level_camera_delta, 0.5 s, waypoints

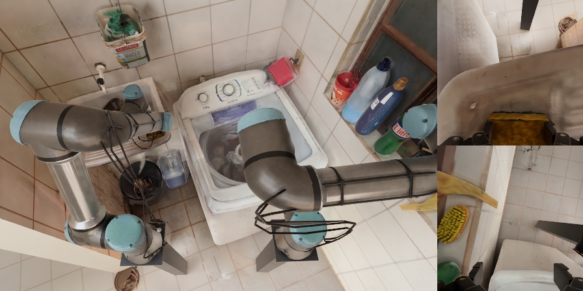R 588 734 354, 0 100 0, -85 0 -52, 88. L -356 1056 720, 5 100 0, -97 5 -22, 63. Camera 962, -2 85 52, 100 2 0

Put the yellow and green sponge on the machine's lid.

R500500500500500500501 L501470501500501500460
